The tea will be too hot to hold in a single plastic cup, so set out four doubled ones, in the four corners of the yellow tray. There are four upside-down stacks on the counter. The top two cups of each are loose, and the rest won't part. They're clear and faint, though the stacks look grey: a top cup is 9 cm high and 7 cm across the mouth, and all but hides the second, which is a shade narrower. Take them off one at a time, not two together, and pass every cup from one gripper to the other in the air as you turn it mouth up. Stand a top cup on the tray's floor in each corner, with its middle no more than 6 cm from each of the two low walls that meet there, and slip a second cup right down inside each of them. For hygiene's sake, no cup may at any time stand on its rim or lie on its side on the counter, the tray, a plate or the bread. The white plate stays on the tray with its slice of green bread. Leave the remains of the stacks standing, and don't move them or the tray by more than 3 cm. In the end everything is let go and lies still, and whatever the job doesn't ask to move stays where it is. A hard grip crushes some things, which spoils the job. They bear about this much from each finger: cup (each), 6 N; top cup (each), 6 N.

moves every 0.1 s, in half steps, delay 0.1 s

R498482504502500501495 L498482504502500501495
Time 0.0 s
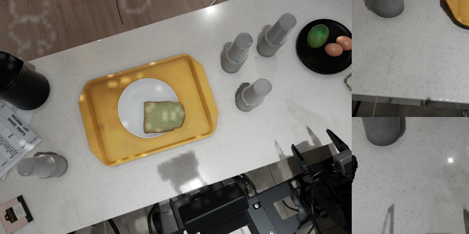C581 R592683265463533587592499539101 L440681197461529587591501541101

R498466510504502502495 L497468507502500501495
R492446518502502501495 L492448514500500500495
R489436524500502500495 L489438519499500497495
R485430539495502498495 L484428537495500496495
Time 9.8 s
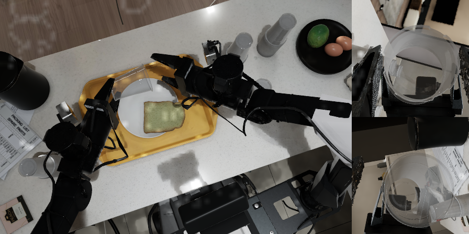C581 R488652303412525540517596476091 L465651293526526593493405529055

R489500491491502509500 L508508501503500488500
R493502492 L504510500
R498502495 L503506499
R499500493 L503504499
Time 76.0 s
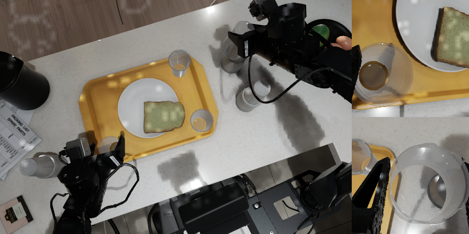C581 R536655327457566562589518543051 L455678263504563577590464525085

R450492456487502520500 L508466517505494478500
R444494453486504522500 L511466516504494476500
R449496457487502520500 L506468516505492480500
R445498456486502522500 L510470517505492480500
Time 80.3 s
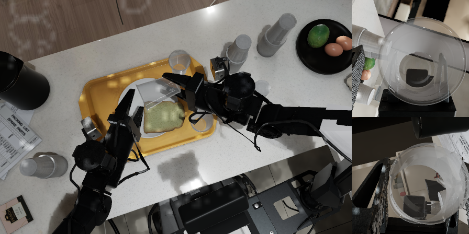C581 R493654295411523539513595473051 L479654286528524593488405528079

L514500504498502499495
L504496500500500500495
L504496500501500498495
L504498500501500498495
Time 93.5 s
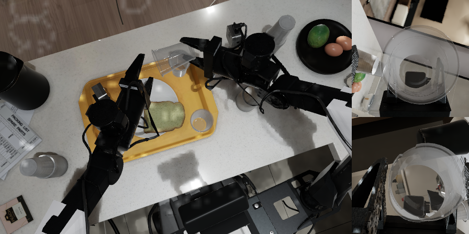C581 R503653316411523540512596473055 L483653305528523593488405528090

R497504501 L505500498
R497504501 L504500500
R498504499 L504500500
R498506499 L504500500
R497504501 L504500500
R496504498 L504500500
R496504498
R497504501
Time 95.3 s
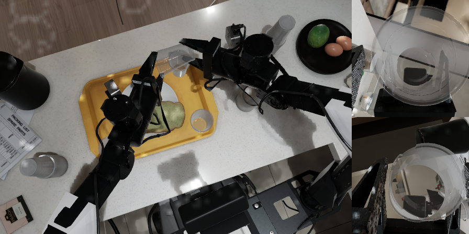C581 R503653315411523540513595473055 L490653308529523593487405528079

L498498499500500500495
L498498499500500500495
L498498499500500500495
L498498499500500500495
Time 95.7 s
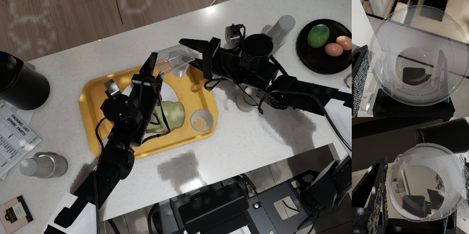C581 R503653315411523540512595473055 L490653308529523593487405528072

L498498499500500500495
L497498501500498500495
L497500501499498502495
L500498500500500500495
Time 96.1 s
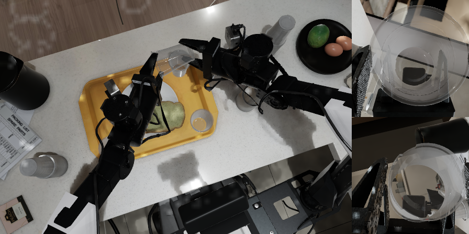C581 R503654315411523539512595472055 L490653308529524593487405528070

R502498501501500498520 L498498499500500500509
R504498502501500498520
R524500511502500495512 L479502493499502506500
R542500519507498490500 L457506487499502513500
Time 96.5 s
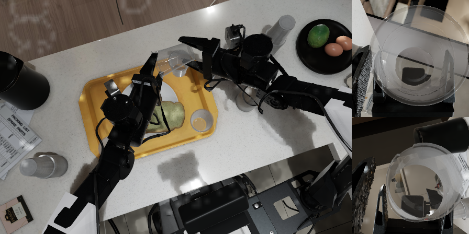C581 R503655315411525538515595473074 L490654307529524593488405528070

R563500530509500484500 L444508488498502519500
R572496535511500481500 L442506492496504523500
R566494534513502482500 L454508495495504522500
R566492534513502482495 L453510497496504523500
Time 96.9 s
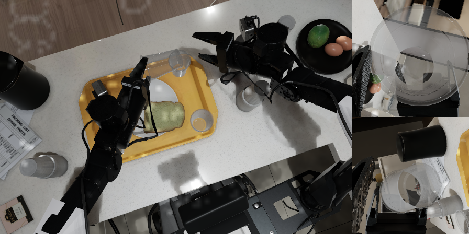C581 R515656321414533539527594480075 L481657305528532590503405533070

R569496531513500482495 L453506497498504523500
R565496531512502483500 L454504499497502521500
R565498531513502482500 L456506500497504521500
R569500533512500479500 L453510501498506523500
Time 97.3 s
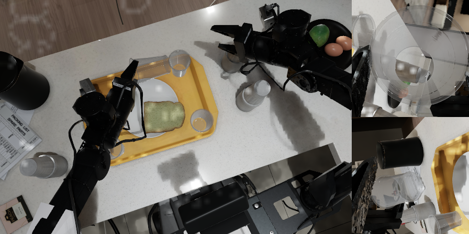C581 R527657326418541541540591488071 L474660305527538588520408534070

R565498531510502483500 L453510501499504522500
R565498531512502483500 L454510499497502521500
R569502533513500480500 L454512499496504524500
R563502530511500481500 L458510501497504521500
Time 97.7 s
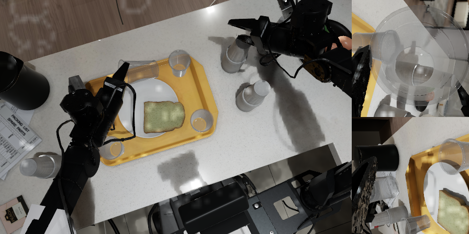C581 R539657332424548543552585497071 L466663304524545586536414535070

R563504530511500481500 L456514505497504521500
R569510533510500478500 L455518504497506525500
R562510532508502482500 L459516504497504521500
R562510532512502479500 L456524505496504524500
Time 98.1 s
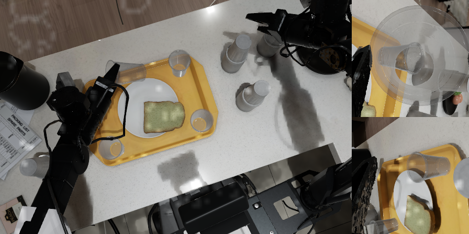C581 R551658338430554547563578504071 L458665305520549585550420534070

R567512532514500473500 L447528505495506531500
R565512531515500472500 L443534505494506532500
R559514529515500472500 L443534505494506532500
R552514526515500472500 L450532504492506532500
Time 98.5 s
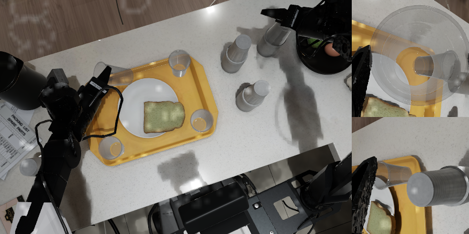C581 R563660343440561552576563515071 L450670305514555582569435532070

R547512521515500472500 L454530506494506532500
R540510518515500472500 L463528505494506532500
R537510516515500472500 L465526504494506532500
R531512514515498472500 L472524503494508532500
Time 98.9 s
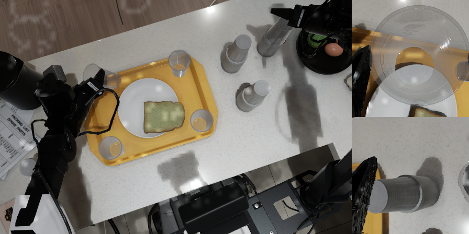C581 R570663347452565558587544522071 L443676306505561579584454530070

R527512512515498472500 L475522502494508532500
R517508506509500484500 L484514502495504520500
R512506503509500484500 L488512501496504518500
R514506504512498479500 L488512501496506524500
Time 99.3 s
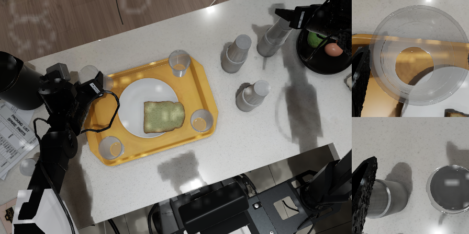C581 R575665350462567564592528526071 L439679306497564577592471528070

R508502501510498483500 L493512501496504518500
R506502501511498481500 L495512502497506521500
R508504501515496476500 L495512502496508529500
R503502499511498485500 L497508501495504520500
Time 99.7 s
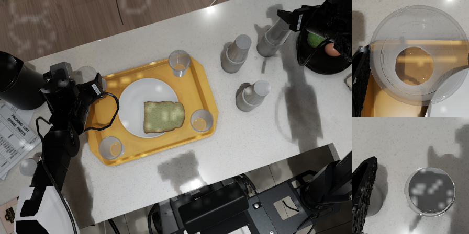C581 R578666351471566569595511529071 L436680307488564576596488525070

R502504496508498486500 L502514501495504515500
R503506499511498481500 L500514500497506521500
R499504497508498488500 L502510501498506514500
R495500496 L504508500
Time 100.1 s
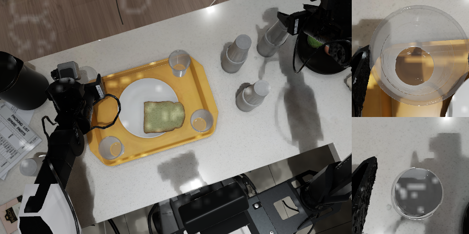C581 R578668351476565573595500531071 L436682307483564575597499522070

R499496497
R499496497
R499496497
R499496497
R499496497
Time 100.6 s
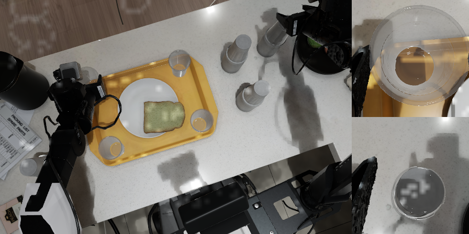C581 R578668351476564573595500531071 L437683307483564575598500522070

R499496497
R499496497
R499496497
hold
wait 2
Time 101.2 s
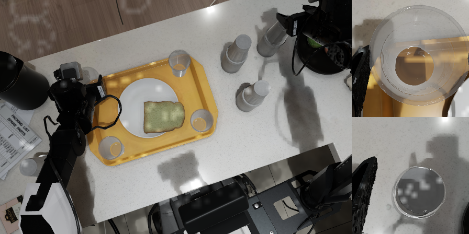C581 R578667351476564573595500531071 L437683307483564575598500522070

hold
R500516500 L500516496
R500534500 L501534492
R501550498498500499495 L500552489
R501556498497500501495 L497558492
R501556498497502501495 L496554494
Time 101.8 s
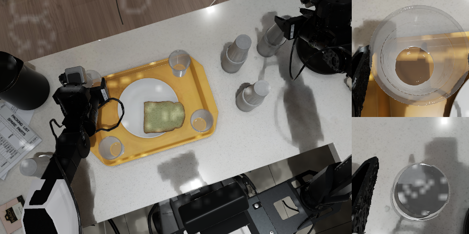C581 R578673351476563574595499531066 L438690306483563576598500522070

R501550498496502500495 L495550496
R500534500496500500495 L495532498
R501522503498500499495 L495520498
R499512502500500500495 L495508498500498500517
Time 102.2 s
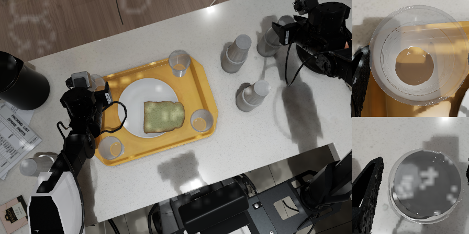C581 R578680351477564573595499531060 L438697306483564575598501522070

R500510500500500500495 L495502498500498500517
R500506500500500500495 L495502498499500497510
R502506501497500501495 L496502498
R502504501497500501495 L494500499
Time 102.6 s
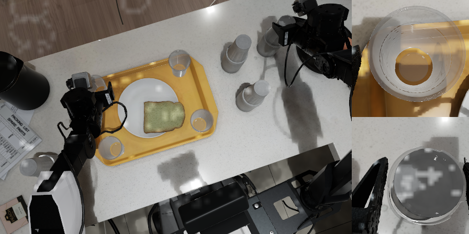C581 R578680351477564574595499531053 L438697306484564575598500521086

R502504501498502499495 L494500499
R502506501498502499495 L495500498
R500504500499500502495 L495502498
R500504500499500502495 L495502498
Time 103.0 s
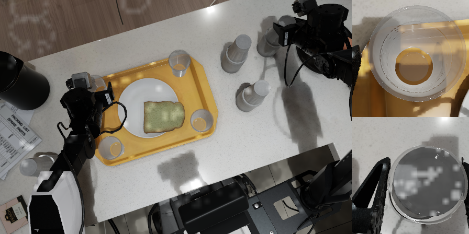C581 R578681350477564573595499531051 L438697306484564575598500521086

R501484503498500499509 L496480498
R501462503 L498460499
R501434503 L504448502503496493500
R501412503 L508438501507494485500
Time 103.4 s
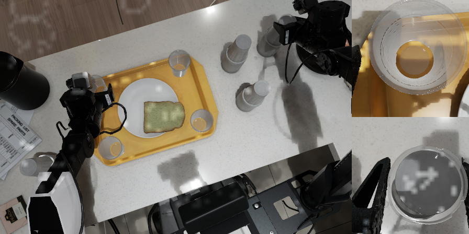C581 R577676350477566571595500531051 L438695305484566573598499522086

R500404504 L513444501506494481500
R502410505 L513452499507494479500
R503428503 L512462499506496483500
R479448493498502510500 L514462498505496480500
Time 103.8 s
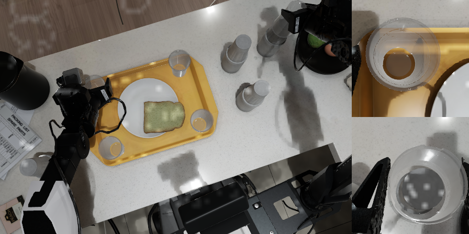C581 R577660350477565572595499531051 L440687305489565575596486526086

R454460480492504518500 L521458498504494476500
R458474481493500515500 L516464498506496483500
R450482480493498516500 L516464498507496484500
R442490474488502521500 L519466497505494478500
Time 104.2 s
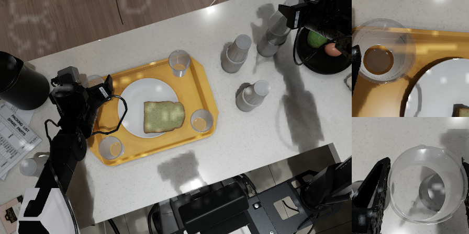C581 R570655347471566569595512528051 L443681304495564576591472529086

R445492475490500517500 L519468497504496482500
R443494475490500517500 L521466498506496483500
R437494470488502521500 L523464497505494478500
R444496473490500517500 L521470496504496482500
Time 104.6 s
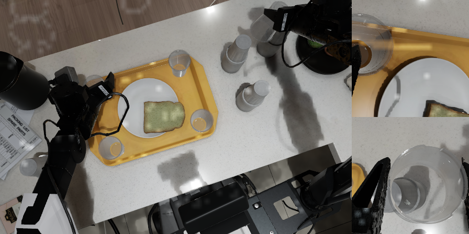C581 R558654341463567564593528525051 L448676304501563578585459532086

R444496473490500517500 L521468498506496483500
R438498472488502521500 L528468497505494478500
R445498475491500516500 L523470497504496482500
R443500475491500516500 L526468496506496483500
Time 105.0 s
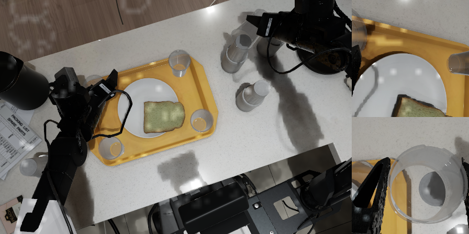C581 R547653336455566560589540522051 L453672304507561579578448534086

R436502471488500521500 L526468496505494478500
R443502475490498517500 L526474496504498482500
R444504473490500517500 L525474498506496483500
R436506471488502521500 L529474498505494478500
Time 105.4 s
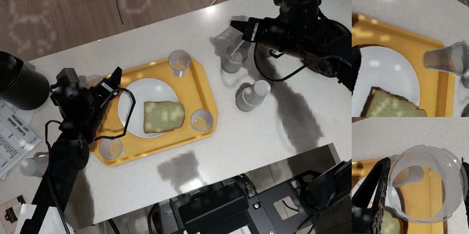C581 R536652331447563556582554517051 L457667303511558581569437535086

R443508475488500517500 L526472496506496481500
R443510475487500518500 L528474495505496480500
R435508473485502524500 L537474497505494474500
R434510471484502526500 L545470498506494472500
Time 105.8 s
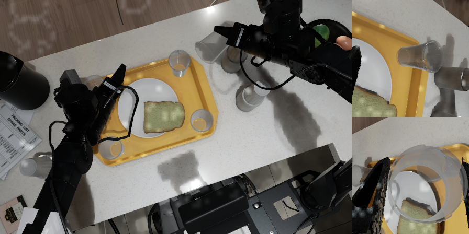C581 R524652325438559552573568510051 L463663303516553583557426536086

R440512473484500526500 L545472496506494472500
R450510475482500525500 L543474497506494472500
R455510478482502525500 L542476499506494472500
R460508482483502528500 L538480499506494472500
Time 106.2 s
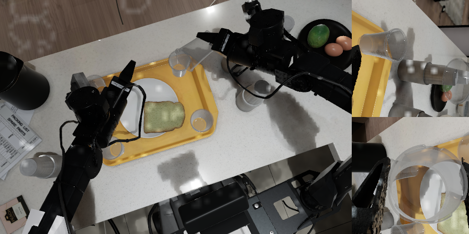C581 R515652321429552547559581500051 L472658304522546586539415535086

R463510484483500528500 L535482500506494472500
R469510486484502526500 L529486500506494472500
R473508488484502526500 L526488501505494474500
R483508490489500515500 L516494498503496484500
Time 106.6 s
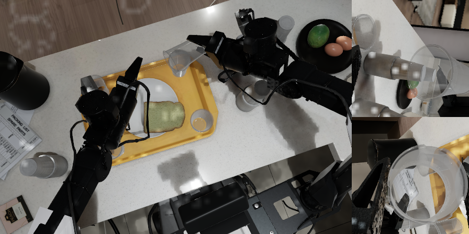C581 R508652318420541543541591490051 L478655304526537589520408533086

R485510493490500513500 L515494500503496484500
R484506493487500518500 L514496502503496479500
R487508494489500515500 L511496500503496484500
R487510494488502517500 L511498500502496481500
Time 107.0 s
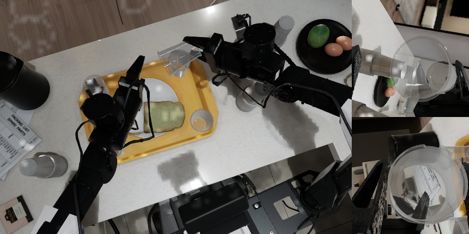C581 R506653317416535541531594483051 L481654305527532591508405531086

R485506493486502522500 L514498502503494475500
R487508494489500515500 L508500501503496484500
R489510495490500513500 L509502500502498486500
R487506494489500519500 L510502502503496479500
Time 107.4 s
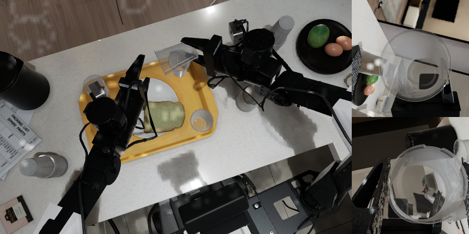C581 R504652316413527541518595476051 L482653305527526593494404529086

R491508496492500512500 L510502502502498486500
R496512498 L506506501
R498506499
R498504499
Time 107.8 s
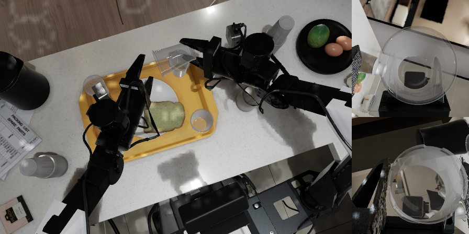C581 R503653316411523540513595473051 L483653305528523593488405527086

R497504501
hold
hold
hold
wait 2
